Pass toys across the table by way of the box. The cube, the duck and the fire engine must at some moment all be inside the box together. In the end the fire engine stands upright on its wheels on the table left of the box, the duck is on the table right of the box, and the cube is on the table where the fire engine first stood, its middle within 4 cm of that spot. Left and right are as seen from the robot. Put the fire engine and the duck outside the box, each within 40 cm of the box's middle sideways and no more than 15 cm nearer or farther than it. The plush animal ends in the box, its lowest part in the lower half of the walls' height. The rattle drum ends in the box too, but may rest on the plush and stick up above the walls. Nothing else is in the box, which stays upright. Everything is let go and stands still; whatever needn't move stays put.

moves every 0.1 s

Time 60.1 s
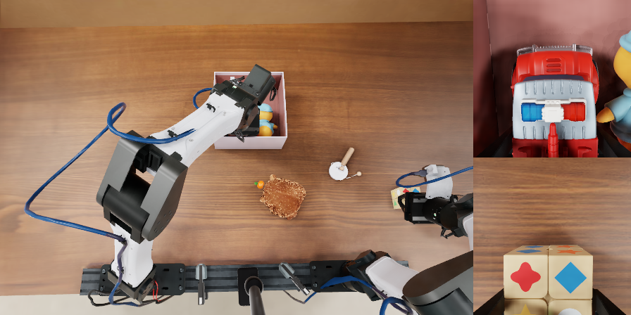C572 R612688279499593537600501499066 L502683330499596526600502498049

R500502499499500500526 L499499501500500499460
R500501498 L500500501500500499460
R500486499 L500500500500500499460
R501470500 L500500500500500500460
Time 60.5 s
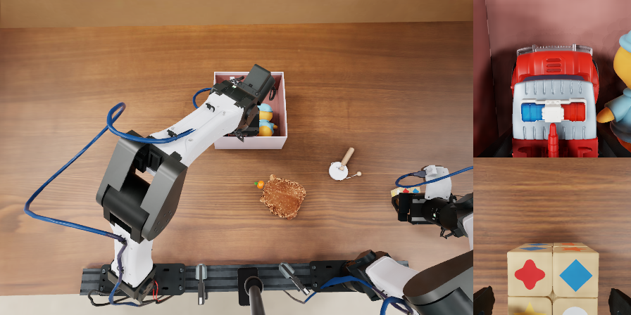C572 R611688279498593536600502499079 L502683330499596526600501498049

R505468503
R513449510504501494500 L500486507
R508438508502501495500 L501471514
R502441512502501494500 L503457516
